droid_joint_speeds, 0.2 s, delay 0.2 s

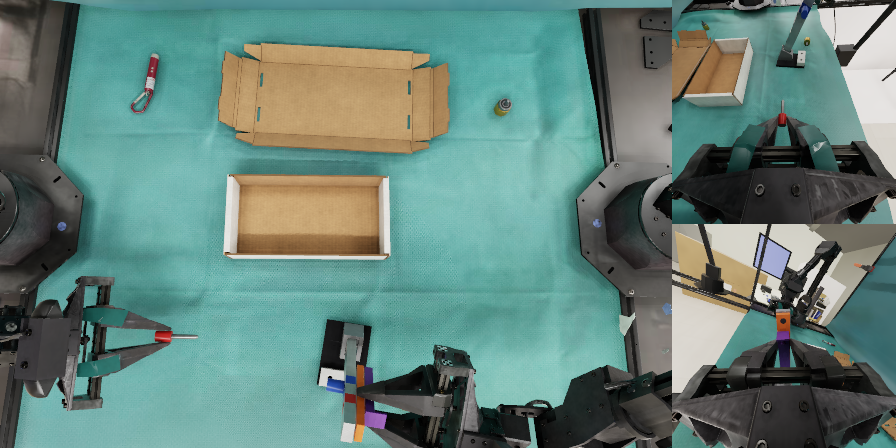R joints 50 23 32 -116 72 125, -227 -36 149, 16 99 -2, 90 -14 41, 20. L joints -67 -4 67 -87 -52 33, -159 226 70, 0 -85 -53, -100 0 -1, 13. Camera -130 9 684, 20 -2 -98, 1 -100 2

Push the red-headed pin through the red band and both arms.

[0.00, 0.00, 0.00, 0.00, 0.00, 0.00, 1.00, 0.58, 0.05, -0.57, 0.31, 0.52, 0.46, 1.00]
